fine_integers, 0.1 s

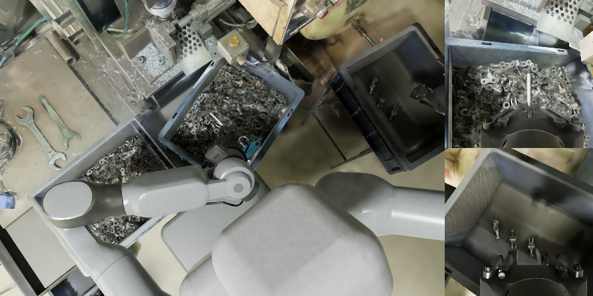R 40 -696 191, 18 -26 -95, -92 -39 -6, 34. L 339 -180 197, 58 -31 -75, 7 -90 43, 5. Camera 127 -5 1252, 15 -12 -98, -63 -78 0
3972,-69612,19068,24856,-16600,4458,3381,33870,-17963,19745,26068,2701,8071,533

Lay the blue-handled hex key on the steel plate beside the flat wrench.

3970,-69612,19069,24857,-16602,4451,3472,36061,-14197,20025,26545,2442,8009,0
